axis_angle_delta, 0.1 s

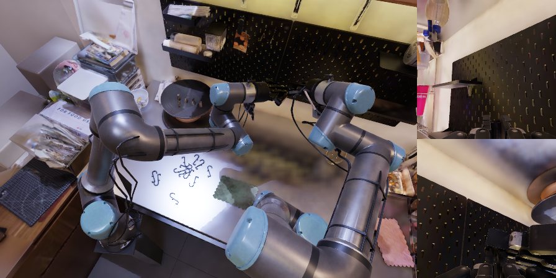R 484 -306 422, 76 29 -58, -36 93 1, 8. L 488 -301 395, 35 -91 -23, 93 36 0, 15. Camera -192 -24 1038, 56 3 -83, 6 -100 0

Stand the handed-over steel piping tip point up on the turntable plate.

right position: 0.0 0.0 0.0; rotation: 0.22 -0.73 0.65 0.2; gripper: 2.3
left position: 0.0 0.0 0.0; rotation: -0.22 0.28 -0.93 0.1; gripper: 0.0
